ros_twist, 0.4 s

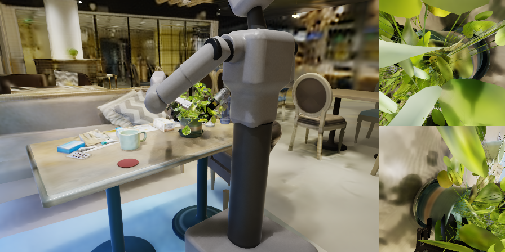R 381 -42 104, 31 64 -71, 33 63 71, 60. L 462 44 111, 16 -63 -76, -9 76 -65, 59. Camera -632 870 433, 75 -61 -27, -63 -77 0

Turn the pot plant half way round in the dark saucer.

right_twist: {linear: {x: 0.026, y: -0.013, z: 0.001}, angular: {x: -0.04, y: -0.09, z: 0.15}}
right_gripper: {position: 0.056}
left_twist: {linear: {x: -0.027, y: 0.020, z: 0.001}, angular: {x: -0.01, y: 0.09, z: 0.17}}
left_gripper: {position: 0.056}
